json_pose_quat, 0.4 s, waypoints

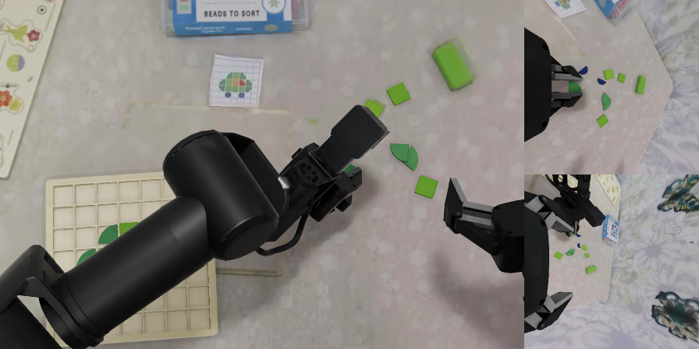R 358 -222 225, 80 14 -58, 17 -99 -1, 107. L 407 -73 23, 38 -42 -83, -75 -67 -1, 24. Camera 154 34 1085, 22 0 -97, 1 -100 0
{"right": {"position": [0.358, -0.222, 0.225], "rotation": [0.043, -0.886, -0.073, -0.456], "gripper": 0.107}, "left": {"position": [0.407, -0.073, 0.023], "rotation": [0.117, 0.872, -0.391, 0.270], "gripper": 0.024}}

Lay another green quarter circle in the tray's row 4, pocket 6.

{"left": {"position": [0.379, -0.018, 0.059], "rotation": [0.147, 0.834, -0.464, 0.262], "gripper": 0.016}}
